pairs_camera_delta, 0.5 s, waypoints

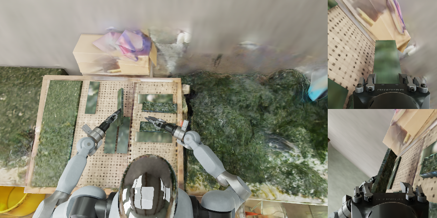R -97 51 1220, -89 -42 19, 24 -6 97, 64. L -277 5 1255, 48 -67 56, 55 -26 -79, 52. Camera 1269, 2 -57 -82

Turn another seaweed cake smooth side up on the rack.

R: position x=+25 y=+26 z=+21 rotation rx=+28.9 ry=+18.4 rz=-32.8 grip=-1 | L: position x=-110 y=-66 z=+57 rotation rx=-1.0 ry=-41.3 rz=+16.9 grip=-17
